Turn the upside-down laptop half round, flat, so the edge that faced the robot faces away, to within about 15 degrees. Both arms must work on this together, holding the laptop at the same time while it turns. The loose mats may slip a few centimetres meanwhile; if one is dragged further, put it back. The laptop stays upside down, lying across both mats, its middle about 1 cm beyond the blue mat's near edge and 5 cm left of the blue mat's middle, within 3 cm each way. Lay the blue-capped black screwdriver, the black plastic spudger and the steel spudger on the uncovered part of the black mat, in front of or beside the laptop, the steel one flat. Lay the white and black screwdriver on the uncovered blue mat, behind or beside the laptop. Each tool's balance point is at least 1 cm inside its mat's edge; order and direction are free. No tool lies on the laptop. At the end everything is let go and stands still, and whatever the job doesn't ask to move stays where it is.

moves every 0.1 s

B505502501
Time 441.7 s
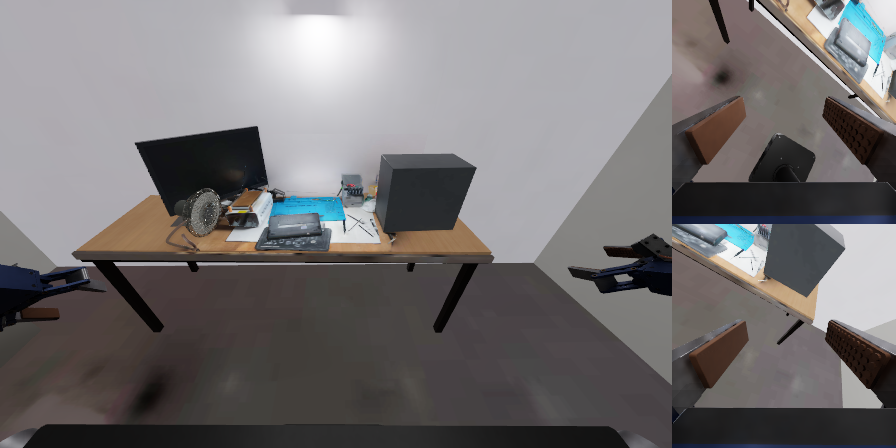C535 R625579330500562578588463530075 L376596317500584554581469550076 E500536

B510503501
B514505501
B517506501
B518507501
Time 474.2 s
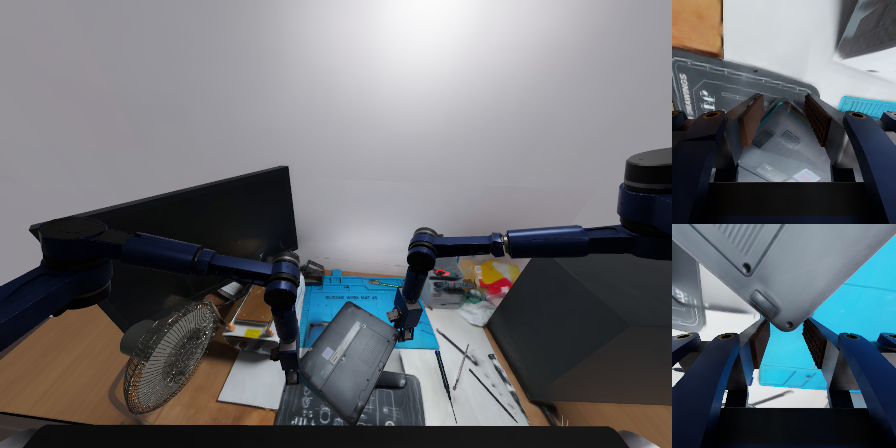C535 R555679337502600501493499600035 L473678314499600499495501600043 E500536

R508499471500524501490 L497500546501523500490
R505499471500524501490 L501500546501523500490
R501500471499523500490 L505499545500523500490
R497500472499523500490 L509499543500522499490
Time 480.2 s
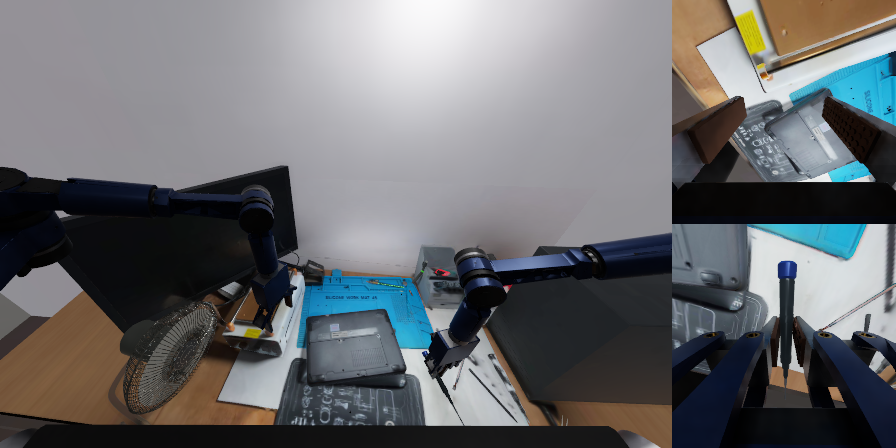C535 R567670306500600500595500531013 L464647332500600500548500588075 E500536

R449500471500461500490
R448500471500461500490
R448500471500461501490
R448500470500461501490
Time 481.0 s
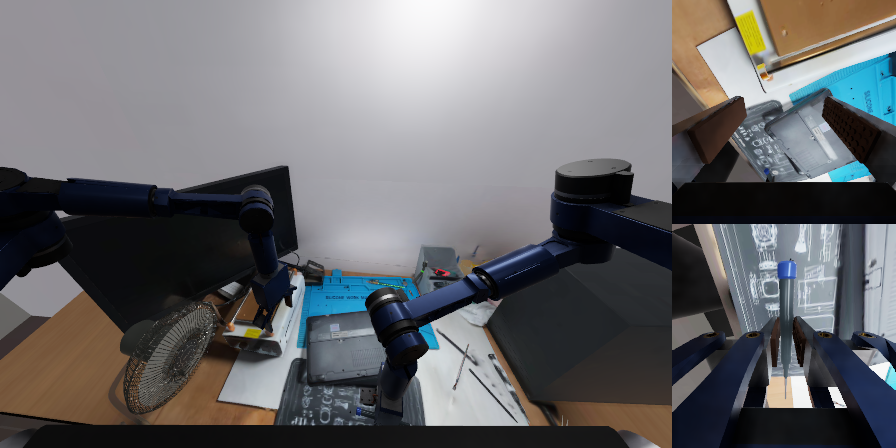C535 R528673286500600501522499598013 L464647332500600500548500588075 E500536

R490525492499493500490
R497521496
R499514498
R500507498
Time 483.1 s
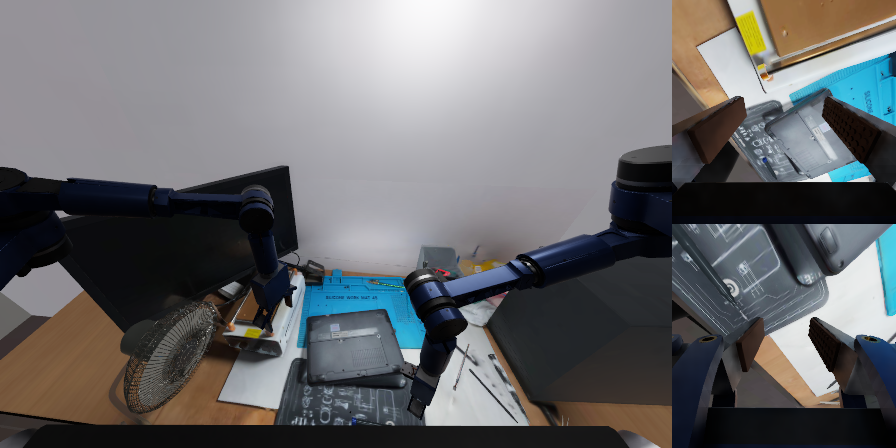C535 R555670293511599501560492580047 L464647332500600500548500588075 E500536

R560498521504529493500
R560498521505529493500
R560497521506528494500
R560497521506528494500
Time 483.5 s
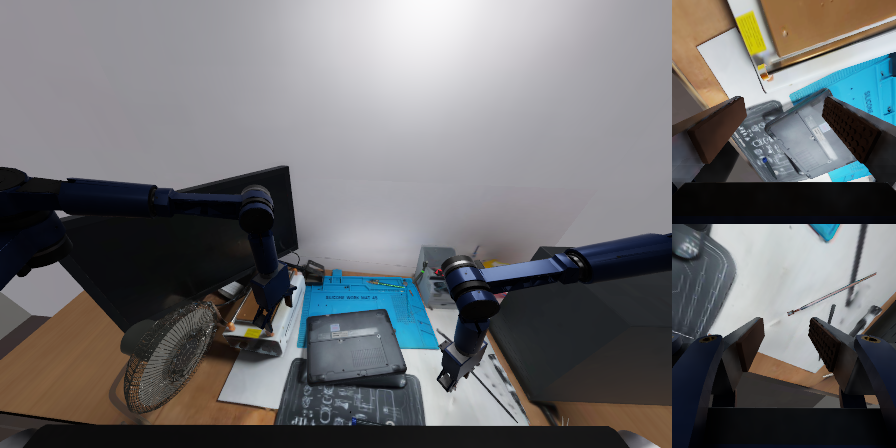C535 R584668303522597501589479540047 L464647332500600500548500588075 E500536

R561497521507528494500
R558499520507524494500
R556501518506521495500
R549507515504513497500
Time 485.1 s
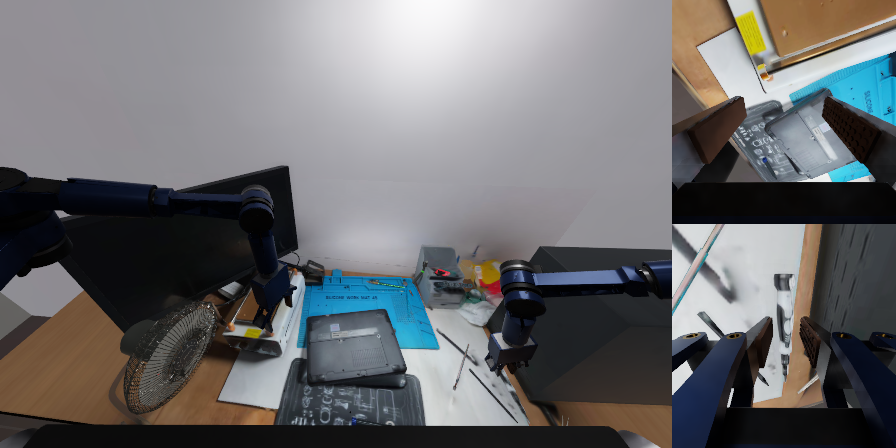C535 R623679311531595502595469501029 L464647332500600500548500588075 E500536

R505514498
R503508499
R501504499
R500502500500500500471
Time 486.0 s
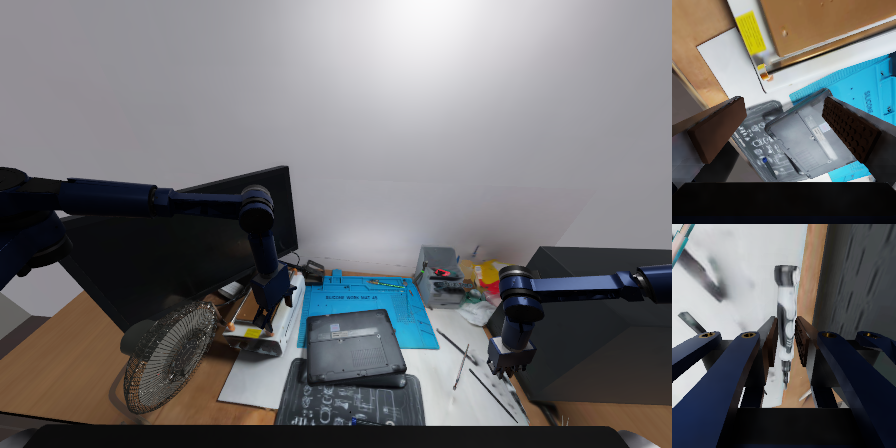C535 R624682311531595501595469501017 L463647332500600500548500588075 E500536

R498482500
R498480501
R498480501
R499488501
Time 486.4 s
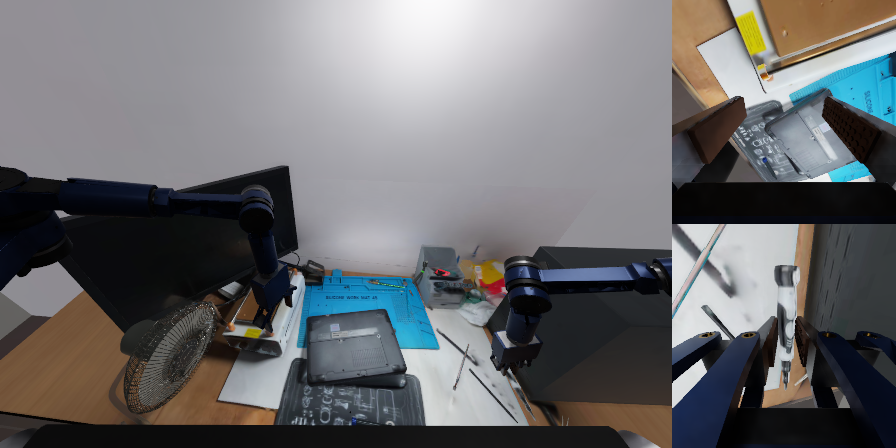C535 R623675310531595501595469501017 L464647332500600500548500588075 E500536

R500497501
hold
hold
R498492502
R496485504
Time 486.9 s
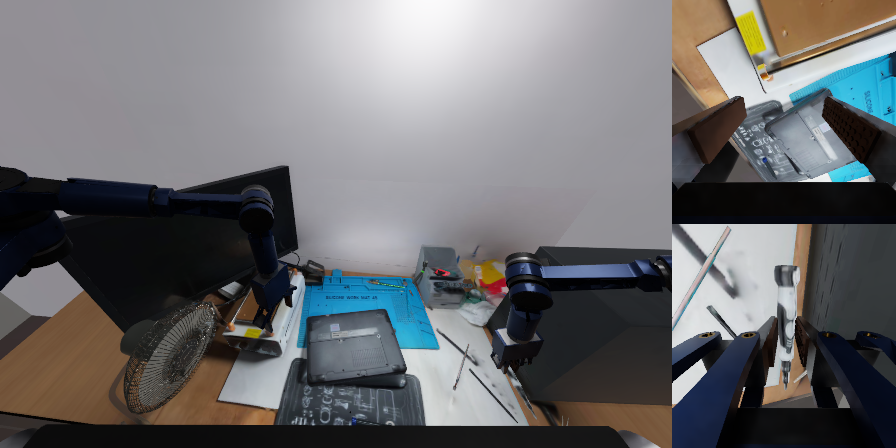C535 R623673311531595501595469501017 L464647332500600500548500588075 E500536

R481487518500500504490
R467491531500500506490
R458495540500500506490
R452499544500500507490
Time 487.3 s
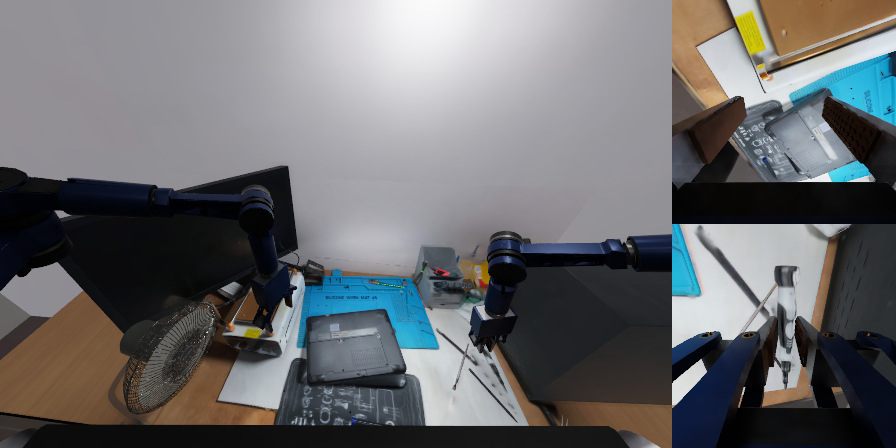C535 R609669325523597500597477500017 L464647332500600500548500588075 E500536

R450500544500500508490
R450500544500500508490
R451500544500500508490
R451500544500500507490
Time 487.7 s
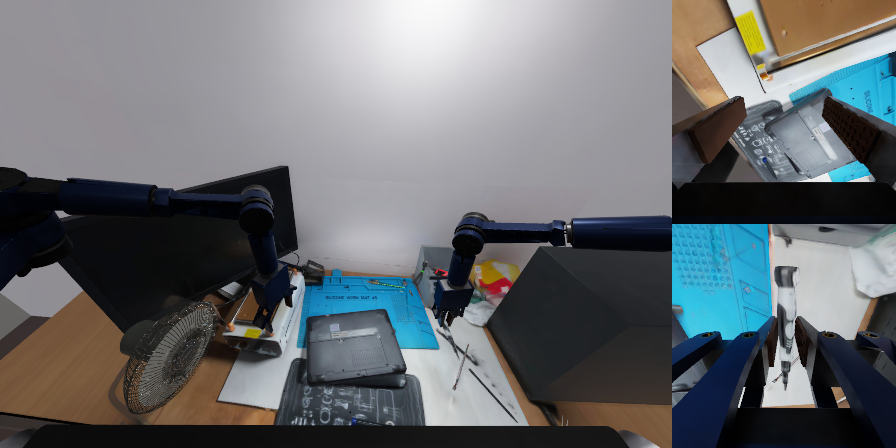C535 R590669342513599500599487500017 L464647332500600500548500588075 E500536

R451500543500500507490
R450500542500500508490
R461512533500500506490
R472524524500500504490
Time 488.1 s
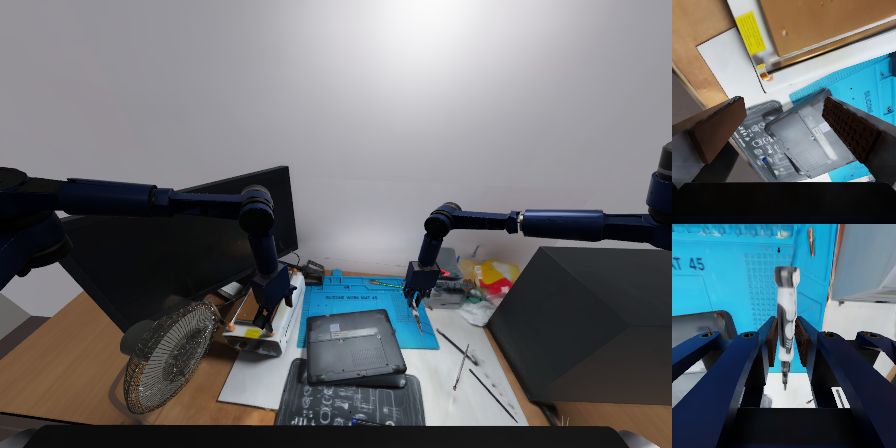C535 R569672362502600501600498500017 L464647332500600500548500588075 E500536

R485527511
R494527502
R498518499
R500509499
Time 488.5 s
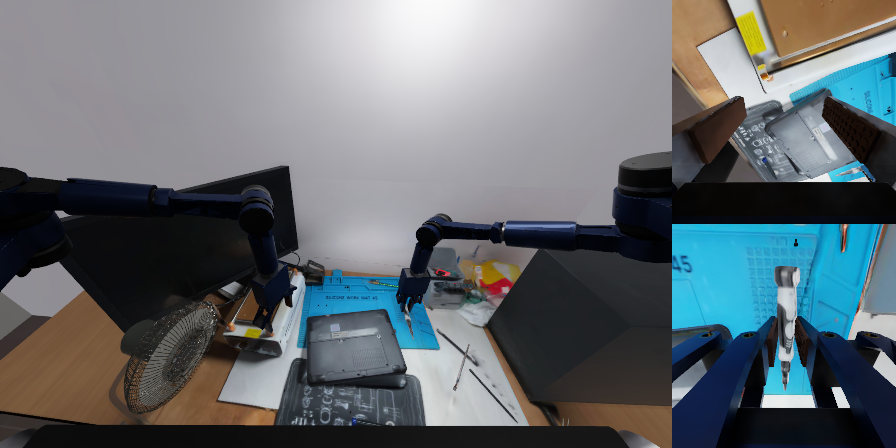C535 R567681363501600500600499500017 L464647332500600500548500588075 E500536

R500503500
hold
hold
hold
R501500500500500500516
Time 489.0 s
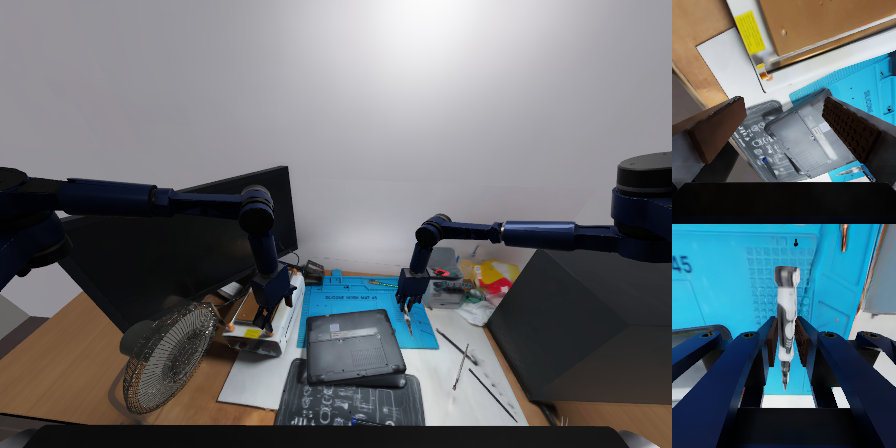C535 R567681363500600500600500500018 L464647332500600500548500588075 E500536

R501500500500500500516
R500500501500500500514
R500499500
R500491500
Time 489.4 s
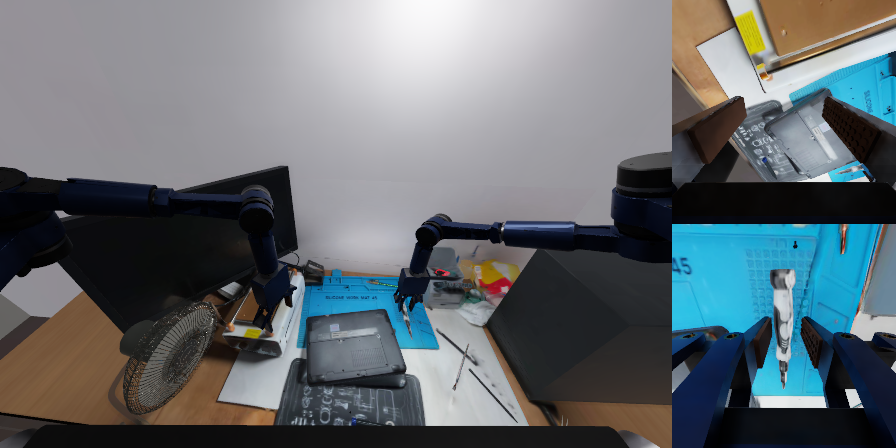C535 R567681363500600500600500500031 L464647332500600500548500588075 E500536

R500484500
R508477490501497500517
R516472478501494500517
R528482465501491499511
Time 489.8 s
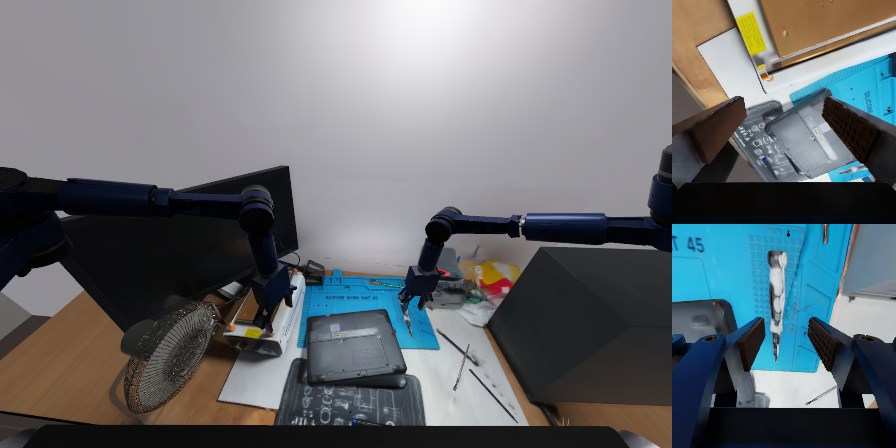C535 R571672356501600501600499507046 L463647332500600500548500588075 E500536

R535493454501489498500
R538497449500488498500
R538497450500488499500
R538497450500488499500
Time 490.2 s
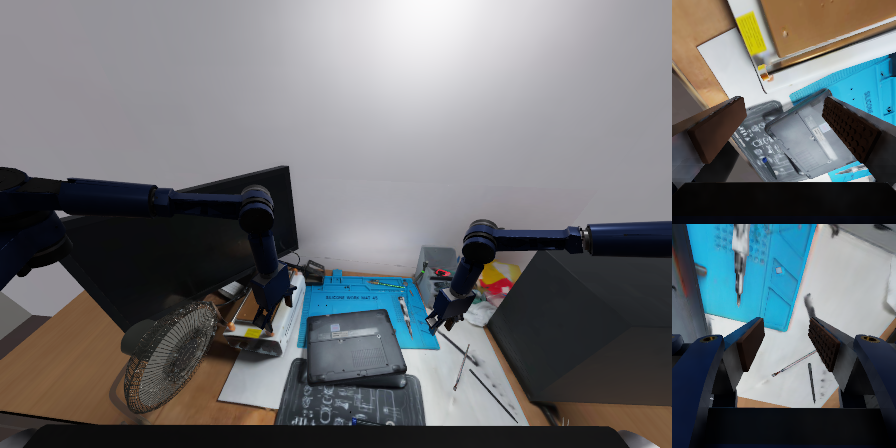C535 R586670334503600502596497526047 L464647332500600500548500588075 E500536

R538497450500488498500
R537498450501489498500
R537499450501490499500
R533506456500493499500
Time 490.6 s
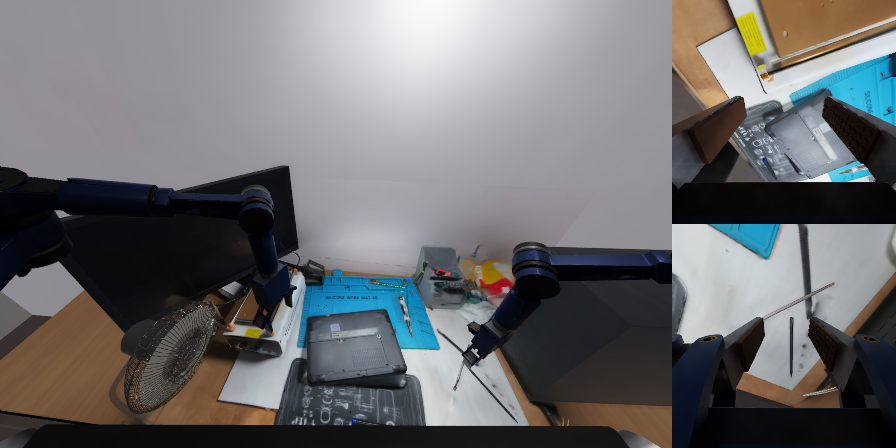C535 R599669315504600504591495542047 L464647332500600500548500588075 E500536

R530512462499496499500
R520511473
R513509484
R506505492
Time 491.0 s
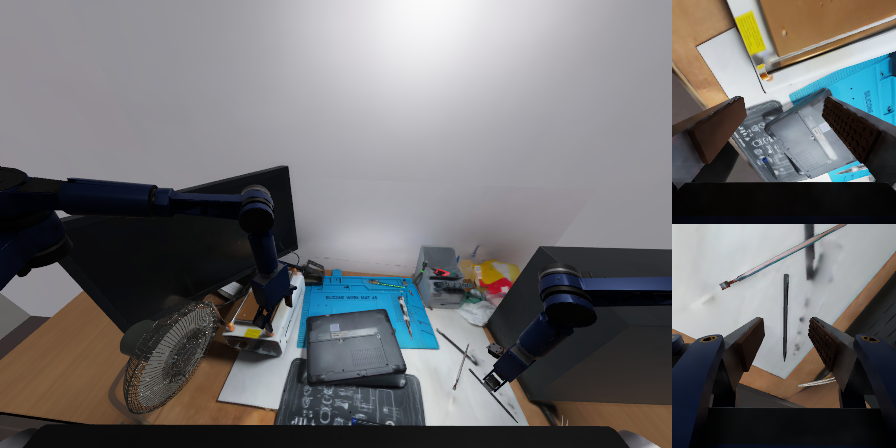C535 R608674303504600503589495545047 L464647332500600500548500588075 E500536

R502502498
R500500500
hold
R501505498501500499480
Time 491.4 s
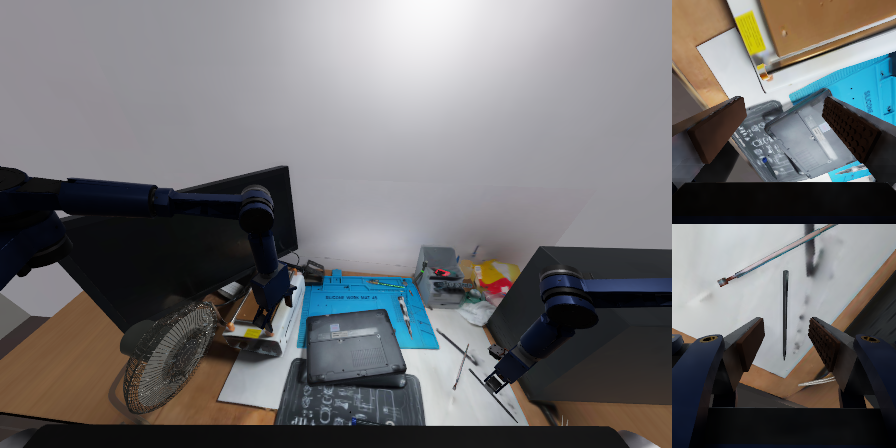C535 R609674302505600503589495545047 L464647332500600500548500588075 E500536

R502511495501501499480
R502516494500501500487
R503520495
R502517497
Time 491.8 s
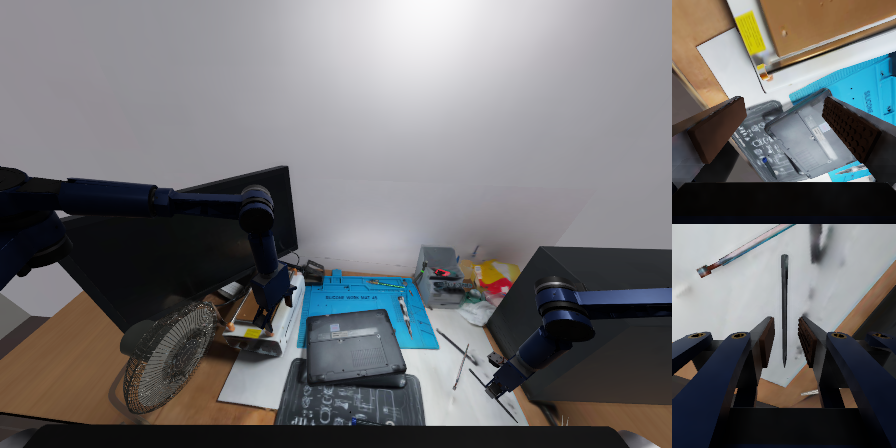C535 R610681300505600504590493544025 L464647332500600500548500588075 E500536

R500513498
R500507499
R500503500
R500502500500500500475
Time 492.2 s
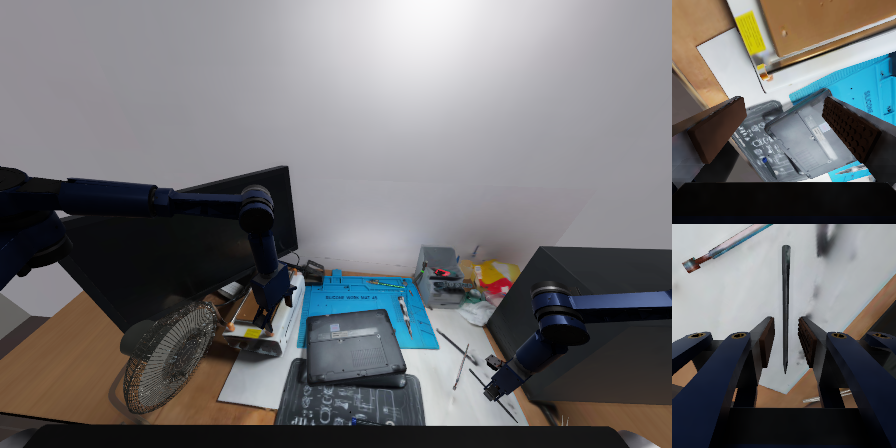C535 R610684300505600504590493544020 L464647332500600500548500588075 E500536

R500501500500500500475
R500500500500500500487
hold
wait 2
R500491500
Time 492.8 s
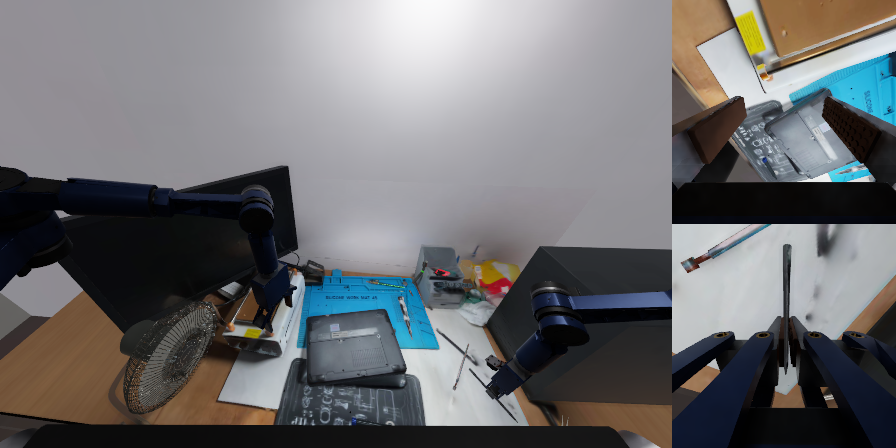C535 R610684300505600503590494544004 L463647332500600500548500588075 E500536

R499482500
R500479501
R500479501
R500488501
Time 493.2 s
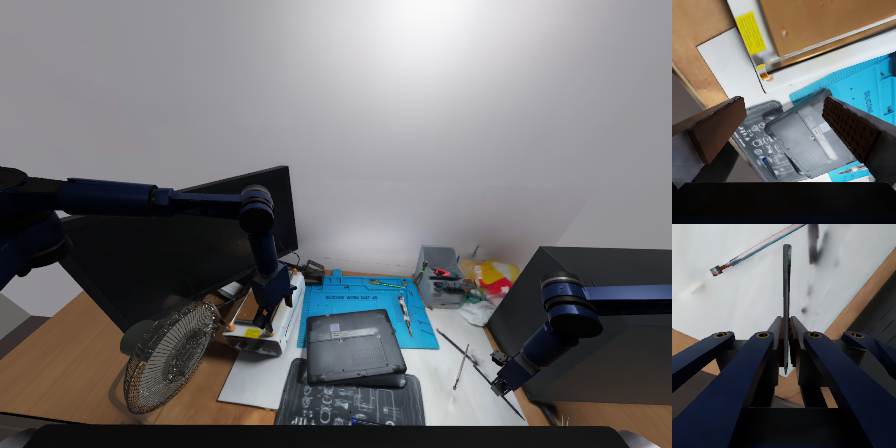C535 R610676299505600503590494544004 L464647332500600500548500588075 E500536

R500497501
hold
hold
R498494500
R496487500500498500496
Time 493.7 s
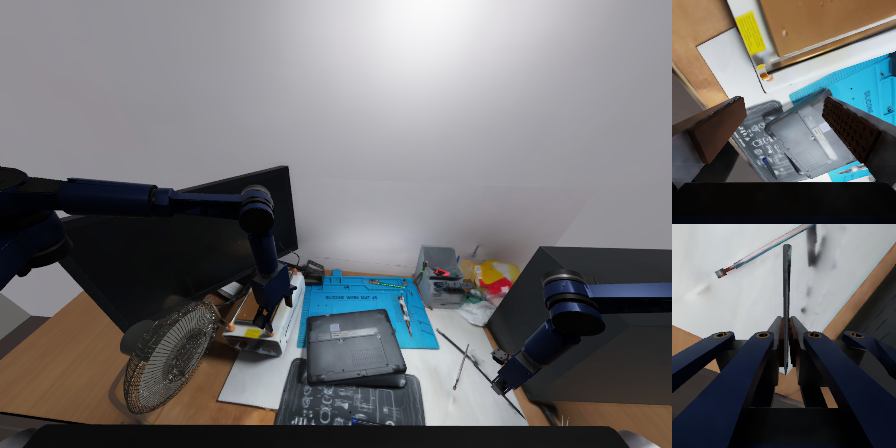C535 R609673299505600503589494544004 L464647332500600500548500588075 E500536

R479487500500491500496
R463490500499485500496
R448495500499479501497
R439499500500476501496
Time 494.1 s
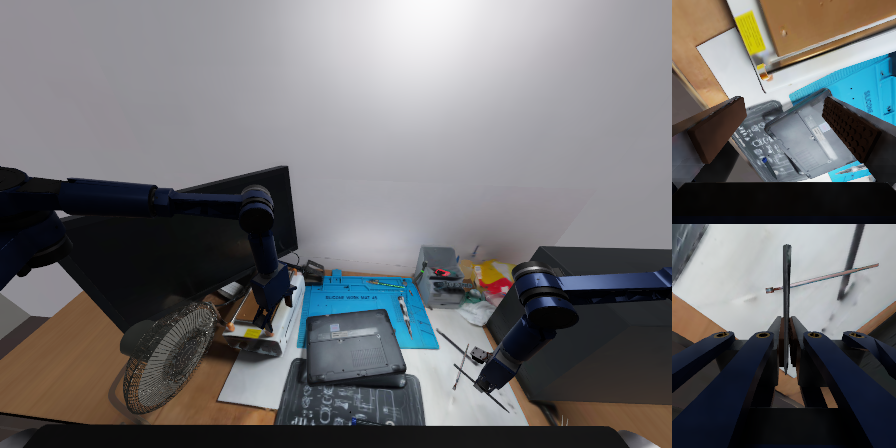C535 R592670300505600503576494565004 L464647332500600500548500588075 E500536

R437500498500475501496
R437500497500474501496
R437500498500475501496
R436500497499475501496
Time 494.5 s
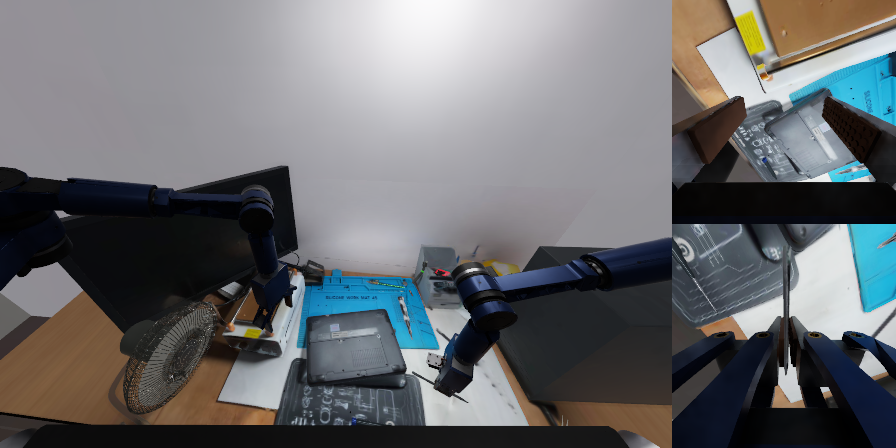C535 R569670300503600505550494586004 L464647332500600500548500588075 E500536

R439501497500476500496
R441503497500477500496
R457515497500483500496
R473526498500489500496
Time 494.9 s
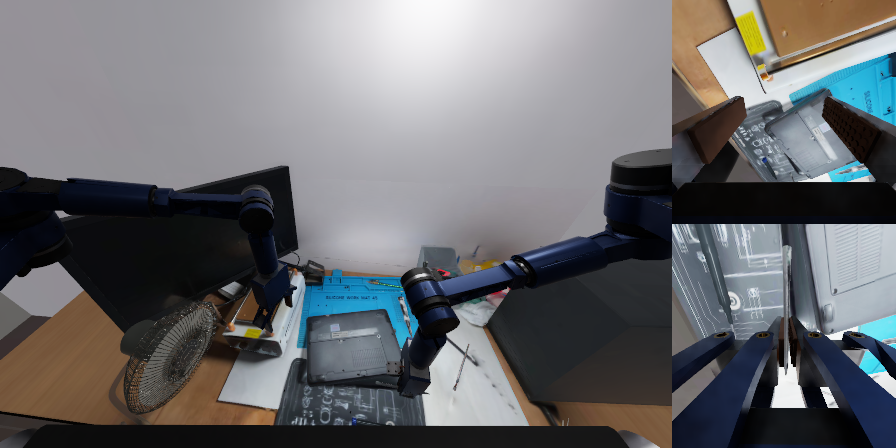C535 R546673300501600506520494598004 L464647332500600500548500588075 E500536

R486526496499494500496
R496522497
R500514499
R500507498
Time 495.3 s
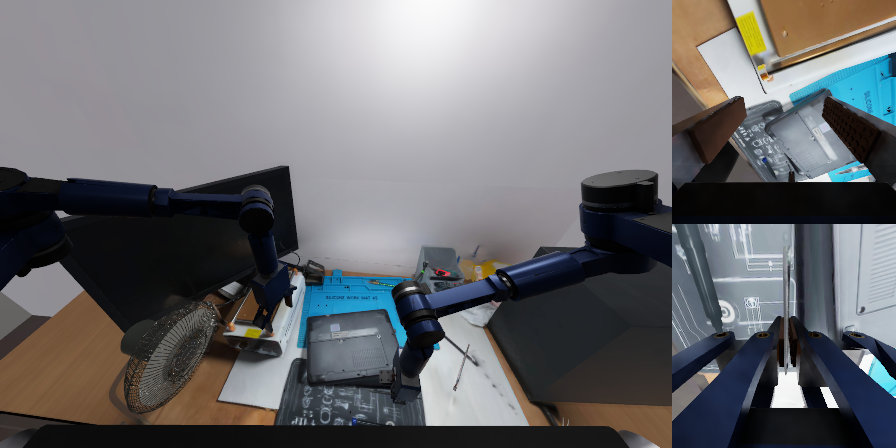C535 R542682300502600505515495599004 L464647332500600500548500588075 E500536

R500503499
hold
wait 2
R500500500500500500516
R500500500500500500516
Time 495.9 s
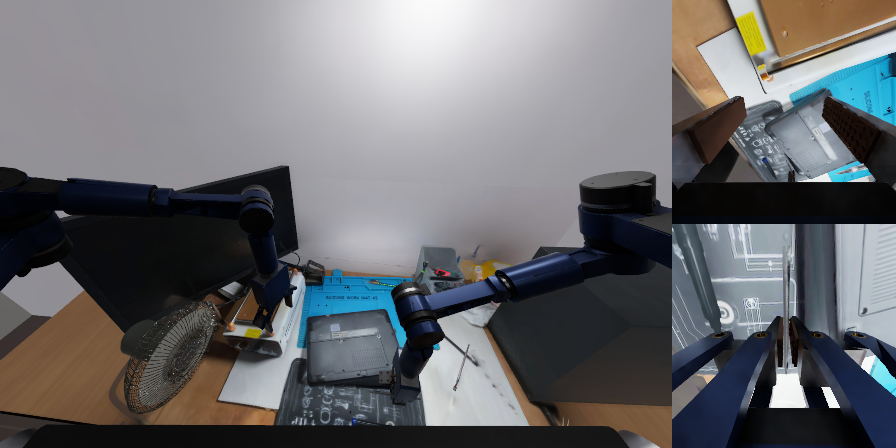C535 R542683300501600505515495599011 L464647332500600500548500588075 E500536

R500499500500500500513
hold
R500492500
R500485499
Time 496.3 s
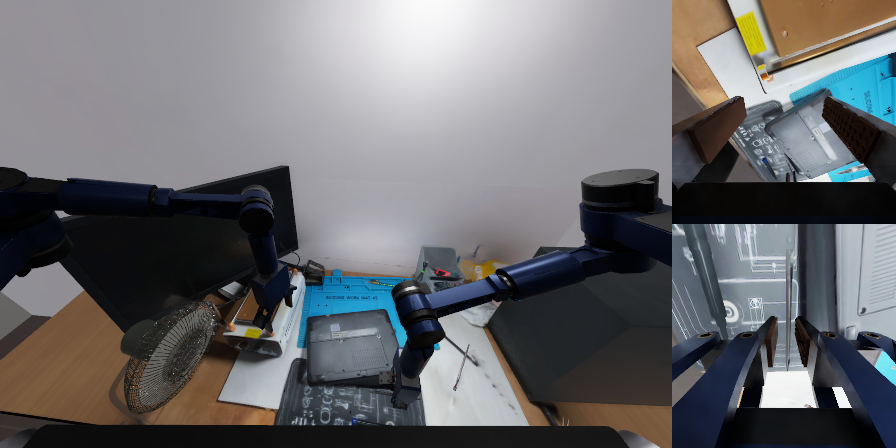C535 R542681299501600505515495599018 L464647332500600500548500588075 E500536

R508475503500494500530
R518467507500489500530
R537479515500479500519
R553493520499469499500
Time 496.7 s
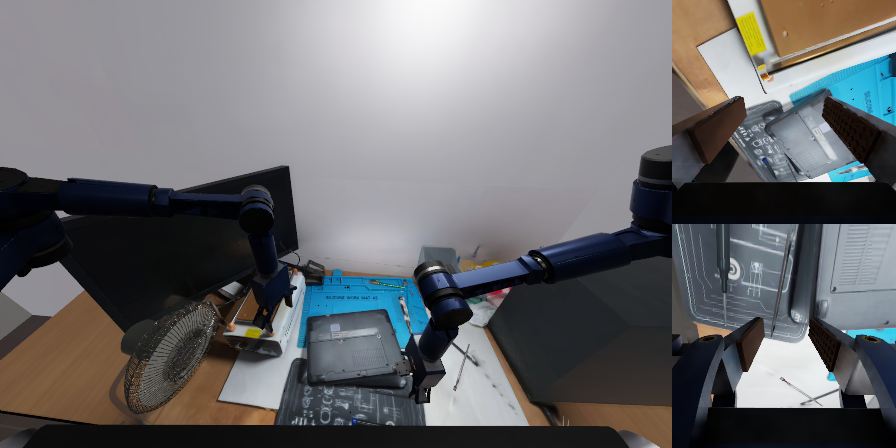C535 R553671303500600504486496599047 L464647332500600500548500588075 E500536

R560498521498468499500
R560498521498469500500
R561498520499469499500
R560498520499469499500
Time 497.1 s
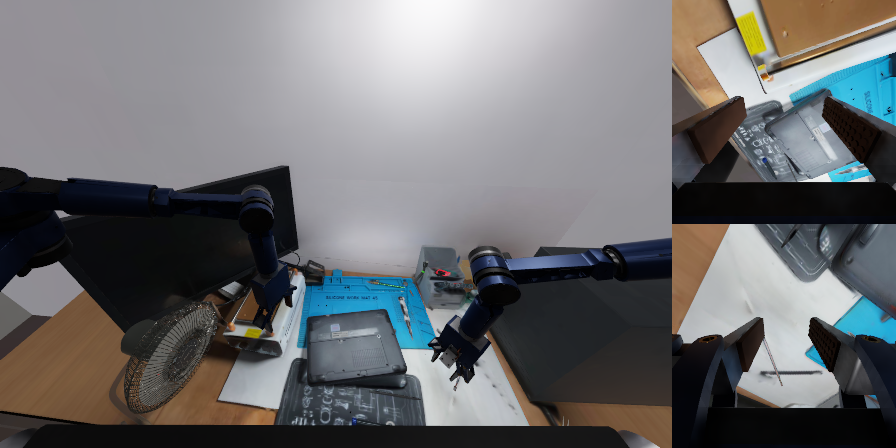C535 R579670311500600501437499577047 L464647332500600500548500588075 E500536

R552505517499479500500
R545512515499488500500
R531512509499494499500
R519510505
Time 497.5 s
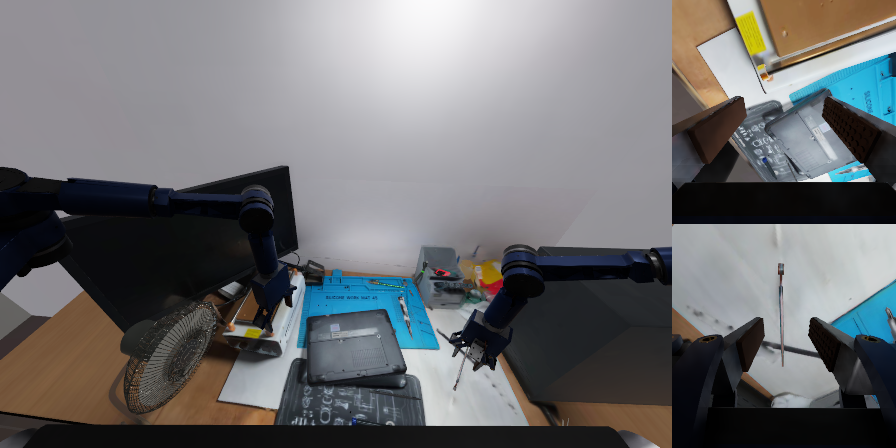C535 R594673316500600500424500565047 L464647332500600500548500588075 E500536

R508505502
R502501500
hold
hold
R502505501500499500495
